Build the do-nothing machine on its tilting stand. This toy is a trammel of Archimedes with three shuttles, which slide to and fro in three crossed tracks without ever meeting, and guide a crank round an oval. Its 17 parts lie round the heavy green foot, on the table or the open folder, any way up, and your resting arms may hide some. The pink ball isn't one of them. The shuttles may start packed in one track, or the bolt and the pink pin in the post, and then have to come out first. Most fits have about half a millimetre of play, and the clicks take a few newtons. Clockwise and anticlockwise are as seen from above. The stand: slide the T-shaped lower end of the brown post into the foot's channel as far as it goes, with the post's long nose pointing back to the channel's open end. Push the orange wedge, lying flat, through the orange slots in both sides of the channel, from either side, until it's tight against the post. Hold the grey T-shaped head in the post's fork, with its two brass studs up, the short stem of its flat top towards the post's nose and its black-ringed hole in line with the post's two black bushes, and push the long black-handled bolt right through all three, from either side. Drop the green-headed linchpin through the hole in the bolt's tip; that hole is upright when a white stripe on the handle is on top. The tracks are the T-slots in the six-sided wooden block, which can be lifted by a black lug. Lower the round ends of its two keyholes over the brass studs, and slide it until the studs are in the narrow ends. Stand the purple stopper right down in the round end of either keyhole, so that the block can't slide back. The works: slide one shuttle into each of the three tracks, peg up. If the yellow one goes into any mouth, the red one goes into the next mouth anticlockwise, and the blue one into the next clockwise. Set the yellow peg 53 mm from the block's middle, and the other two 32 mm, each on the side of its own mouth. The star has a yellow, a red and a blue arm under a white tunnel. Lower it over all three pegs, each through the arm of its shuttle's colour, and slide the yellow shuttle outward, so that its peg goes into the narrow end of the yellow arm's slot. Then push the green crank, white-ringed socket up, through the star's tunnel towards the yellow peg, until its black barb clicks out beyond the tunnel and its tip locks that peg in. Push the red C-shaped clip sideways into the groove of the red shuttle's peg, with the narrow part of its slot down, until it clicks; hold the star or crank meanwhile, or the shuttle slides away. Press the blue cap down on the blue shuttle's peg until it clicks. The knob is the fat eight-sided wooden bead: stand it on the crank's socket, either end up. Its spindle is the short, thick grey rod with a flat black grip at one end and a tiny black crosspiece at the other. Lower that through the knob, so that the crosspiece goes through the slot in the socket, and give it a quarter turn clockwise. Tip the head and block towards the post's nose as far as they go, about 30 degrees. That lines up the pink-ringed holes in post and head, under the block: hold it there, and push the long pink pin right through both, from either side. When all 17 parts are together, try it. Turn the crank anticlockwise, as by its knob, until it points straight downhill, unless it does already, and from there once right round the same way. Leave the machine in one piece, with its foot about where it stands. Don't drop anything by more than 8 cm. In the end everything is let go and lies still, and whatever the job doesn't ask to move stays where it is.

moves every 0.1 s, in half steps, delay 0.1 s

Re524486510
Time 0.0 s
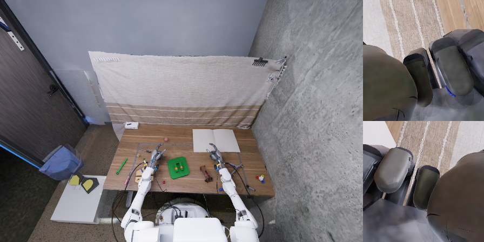C548 R564787426419471551465454418094e605766284 L467789425590485541470548582095e430765284

Re548470522
R495502498e558458533
R495502498502496495500e555454539
R495500498502496495500e548450543
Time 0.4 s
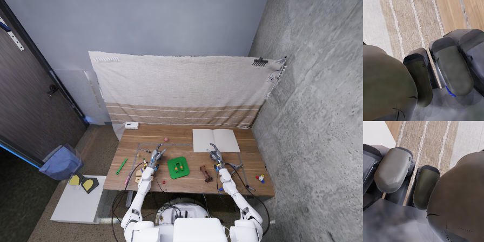C548 R565787426421468552465453419094e612761288 L467789425590485541470548582095e430765284

R496500500499496494500e541448546
R514490506e540444549
R532478513505506497500
R539482513504508498500
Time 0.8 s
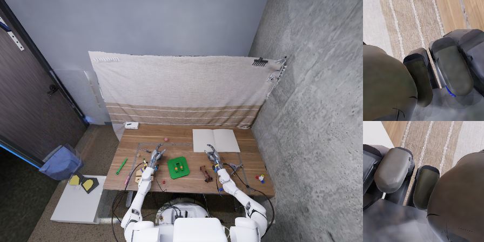C548 R560788425417471548468454417094e616755294 L467789425590485541470548582095e430765284

R533494507501508502500
R522502502
R511504499
R506506499
